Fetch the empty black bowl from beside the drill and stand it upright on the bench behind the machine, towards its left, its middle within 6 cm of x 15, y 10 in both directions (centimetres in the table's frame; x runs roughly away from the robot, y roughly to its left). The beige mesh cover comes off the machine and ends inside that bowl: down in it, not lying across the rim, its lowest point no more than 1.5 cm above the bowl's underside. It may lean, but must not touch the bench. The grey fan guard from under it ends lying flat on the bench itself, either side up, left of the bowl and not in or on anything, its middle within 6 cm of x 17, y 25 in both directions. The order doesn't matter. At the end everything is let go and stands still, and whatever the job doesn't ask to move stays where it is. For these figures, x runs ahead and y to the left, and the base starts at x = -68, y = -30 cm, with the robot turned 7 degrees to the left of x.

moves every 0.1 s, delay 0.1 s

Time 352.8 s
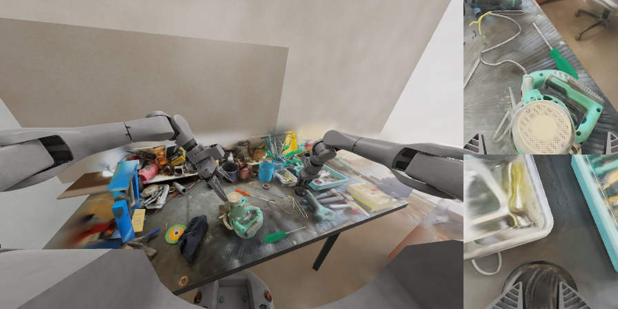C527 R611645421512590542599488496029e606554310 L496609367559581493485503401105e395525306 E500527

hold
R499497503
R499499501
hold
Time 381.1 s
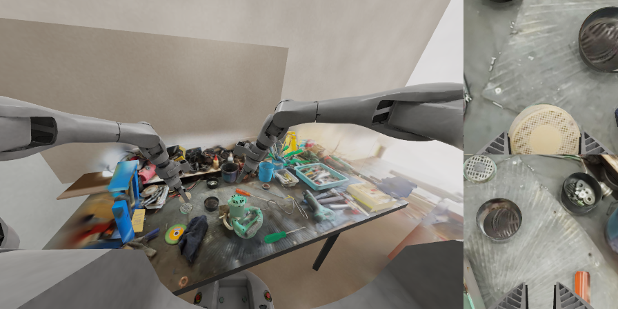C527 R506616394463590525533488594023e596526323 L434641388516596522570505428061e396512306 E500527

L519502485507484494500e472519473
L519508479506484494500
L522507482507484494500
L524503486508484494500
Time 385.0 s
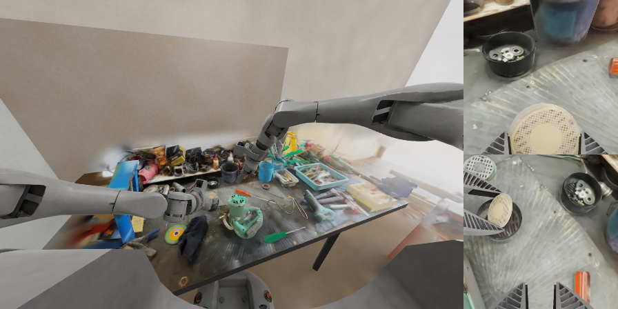C527 R506616394463590525532488594023e596526323 L468648392515566574597503478061e391540301 E500527

L501507500
L501507500
L501504500
hold
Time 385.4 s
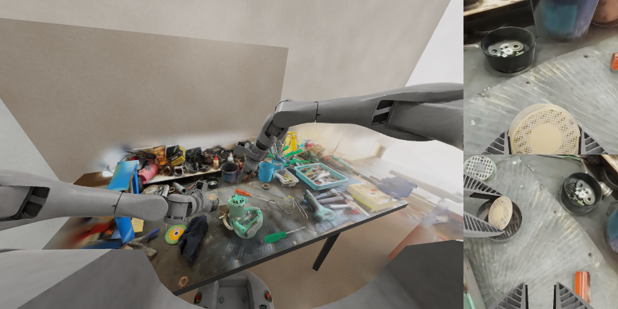C527 R506616394463590525532488594023e596526323 L468650392515566574597503478061e392541301 E500527

hold
hold
hold
hold
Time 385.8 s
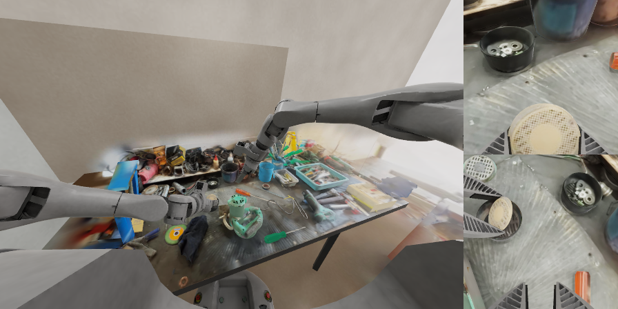C527 R506616394463590525532488594023e596526323 L468650392516566574597503477061e392541301 E500527

L500500500500501500514
L500500500500501500514
L499500500500500500510
hold
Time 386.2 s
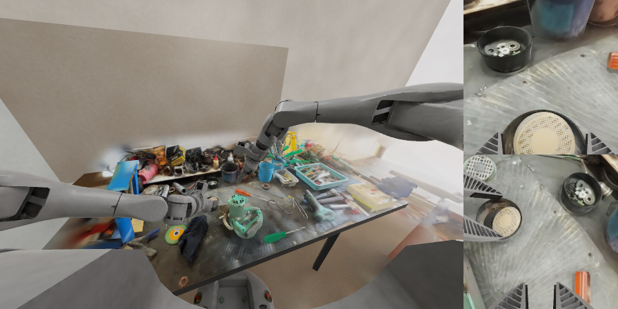C527 R506616394463590525532488594023e596526323 L469650392516566574597502476074e391541301 E500527

hold
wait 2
L498487500
L499475500
L496462491
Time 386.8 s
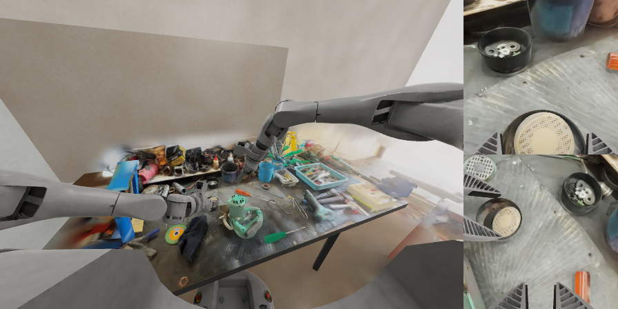C527 R506616394463590525532488594023e596526323 L468646391517566573597502476074e389539298 E500527

L493456482
L490456474
L489458471
L492475482
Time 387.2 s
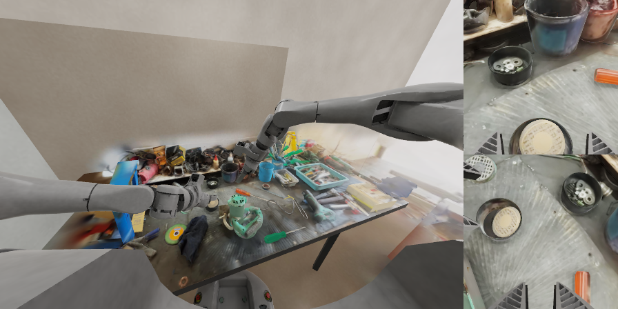C527 R506616394463590525532488594023e596526323 L466630381517566574597502476074e384532291 E500527

L495491495
L498499499
hold
hold
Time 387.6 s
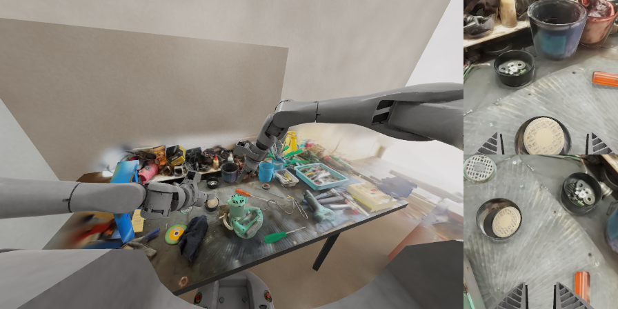C527 R506616394463590525532488594023e596526323 L465627380516565574597502476074e381530287 E500527

hold
hold
hold
hold
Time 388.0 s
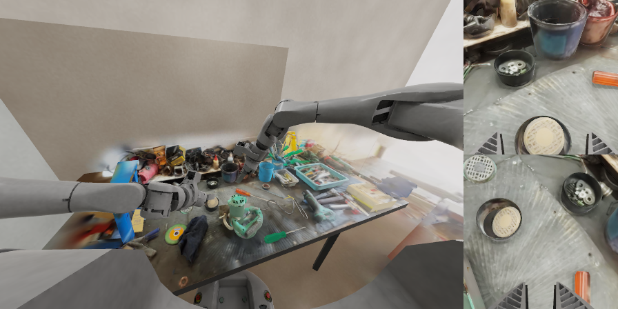C527 R506616394463590525532488594023e596526323 L465627380516566574597502476074e381530287 E500527

hold
hold
hold
hold
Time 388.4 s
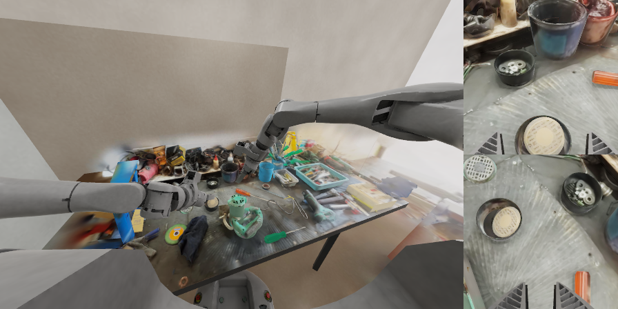C527 R506616394463590525532488594023e596526323 L465627380516566574597502476074e381530287 E500527

hold
hold
hold
hold
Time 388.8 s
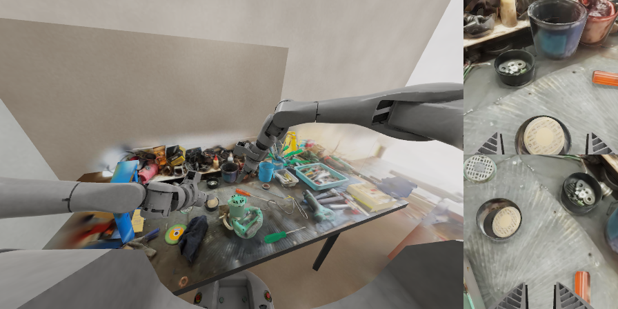C527 R506616394463590525532488594023e596526323 L465627380516566574597502476074e381530287 E500527

done
